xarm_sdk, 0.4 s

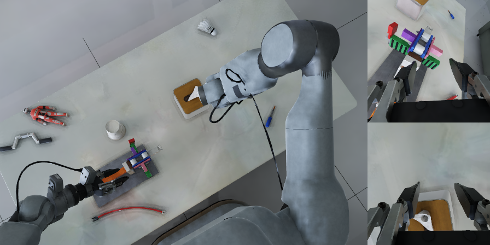R 451 -327 140, 20 -23 -95, -95 20 -25, 54. L 347 131 170, 0 -83 -56, -79 -34 51, 50. Camera 143 0 1365, 21 -12 -97, -48 -88 0
right.set_servo_cartesian([450.6, -326.7, 140.0, -165.2, -10.4, -104.5])
right.set_gripper_position(455)
left.set_servo_cartesian([347.5, 130.6, 170.2, 137.8, -41.2, -35.7])
left.set_gripper_position(422)

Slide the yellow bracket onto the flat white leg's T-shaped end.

right.set_servo_cartesian([459.4, -396.2, 134.3, -166.2, -16.1, -92.8])
right.set_gripper_position(463)
left.set_servo_cartesian([356.0, 135.2, 171.8, 150.5, -41.7, -50.8])
left.set_gripper_position(425)
